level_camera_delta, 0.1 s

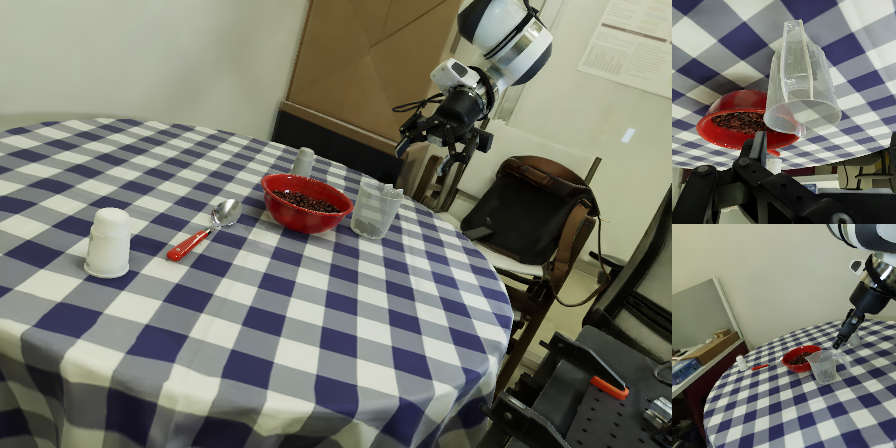R 206 168 803, -41 75 -52, 76 -3 -65, 88. Camera 306, 11 37 92, 96 -29 0

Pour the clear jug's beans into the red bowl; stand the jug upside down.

R497509515496499508500
